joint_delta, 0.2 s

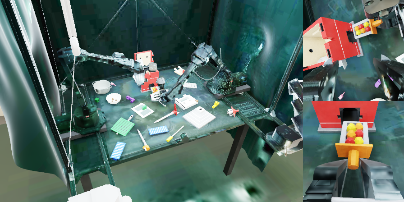R joints 11 41 0 -58 78 133, 82 -17 32, 85 -3 -52, -3 -100 1, 15. L joints 1 -9 32 41 38 -2, 90 76 193, 40 -54 -74, -78 22 -59, 55. Camera -1021 484 936, 73 -30 -62, -38 -93 0

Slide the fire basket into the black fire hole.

R495507492483493494485
